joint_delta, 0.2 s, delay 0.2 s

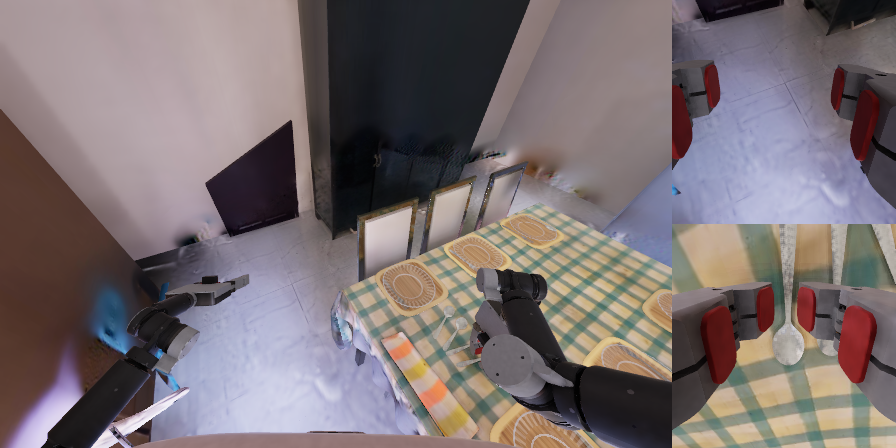R joints -56 112 -59 62 -39 -85 64, 376 -493 30, -2 -10 -99, 98 18 -3, 27. L joints -88 -92 109 -92 22 48 -30, 611 423 133, 74 2 -68, 3 -100 0, 106. Torso joints 235. Base. Camera 77 1 892, 76 1 -65, 1 -100 0

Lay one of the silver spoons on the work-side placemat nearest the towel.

R496487475423487544562498 B500500500
